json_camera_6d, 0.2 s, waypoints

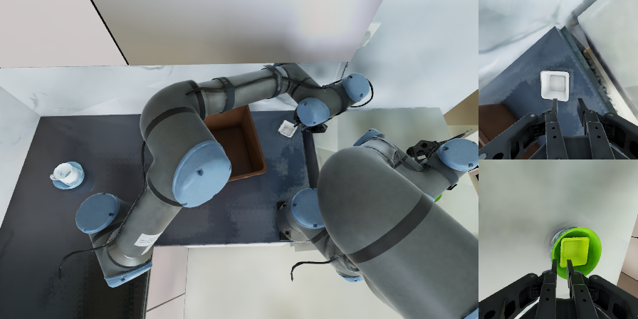R 613 90 807, 36 33 87, 92 -28 -27, 15. L 238 -127 924, -25 22 94, 81 57 8, 31. Camera 890, -2 -40 -91
{"right": {"position": [0.613, 0.090, 0.807], "rotation": [-0.151, -0.902, 0.403, 0.923, -0.275, -0.270], "gripper": 0.015}, "left": {"position": [0.238, -0.127, 0.924], "rotation": [0.525, -0.788, 0.320, 0.815, 0.575, 0.078], "gripper": 0.031}}

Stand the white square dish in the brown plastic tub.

{"right": {"position": [0.613, 0.090, 0.807], "rotation": [-0.153, -0.907, 0.393, 0.924, -0.273, -0.270], "gripper": 0.015}, "left": {"position": [0.245, -0.132, 0.941], "rotation": [0.535, -0.779, 0.325, 0.804, 0.588, 0.087], "gripper": 0.030}}
